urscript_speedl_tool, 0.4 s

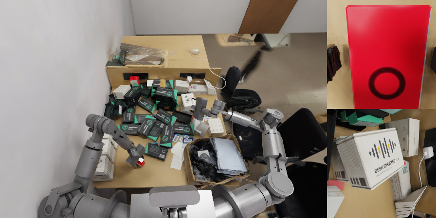R 240 1146 845, -32 59 74, 18 -73 66, 96. L -197 1388 444, 12 99 -7, -55 0 -84, 78. Camera 1415, 0 82 57, 100 0 0

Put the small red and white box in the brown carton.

speedl(in_tool([0.000, 0.000, 0.000, 0.00, 0.00, 0.00]), a=5) # right
rq_move(0) # right
speedl(in_tool([-0.001, 0.001, 0.000, 0.00, 0.00, 0.00]), a=5) # left
rq_move(156) # left
